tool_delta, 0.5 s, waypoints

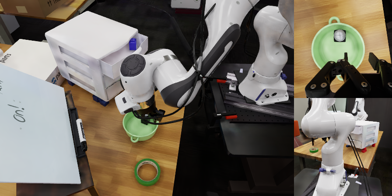R 10 672 495, 14 97 22, 90 -3 -43, 51. Camera 789, 0 74 67, 100 0 0

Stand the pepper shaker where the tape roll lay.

R526465514504509499505
